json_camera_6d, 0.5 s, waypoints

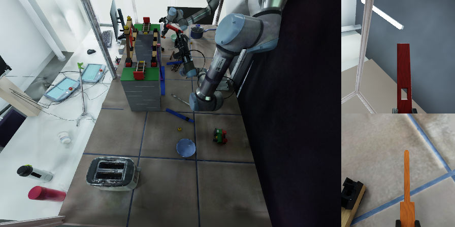R -93 -942 1778, -38 43 82, 48 -67 57, 20. L 56 -580 1043, -34 -92 -22, 69 -9 -72, 20. Camera 1019, 1 -57 -82
{"right": {"position": [-0.093, -0.942, 1.778], "rotation": [-0.795, -0.605, -0.049, 0.476, -0.672, 0.568], "gripper": 0.020}, "left": {"position": [0.056, -0.580, 1.043], "rotation": [-0.636, 0.392, -0.664, 0.694, -0.085, -0.715], "gripper": 0.020}}

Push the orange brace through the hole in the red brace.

{"right": {"position": [-0.059, -0.881, 1.589], "rotation": [-0.495, -0.812, 0.310, 0.576, -0.039, 0.816], "gripper": 0.000}, "left": {"position": [0.056, -0.579, 1.043], "rotation": [-0.636, 0.392, -0.665, 0.694, -0.086, -0.715], "gripper": 0.000}}
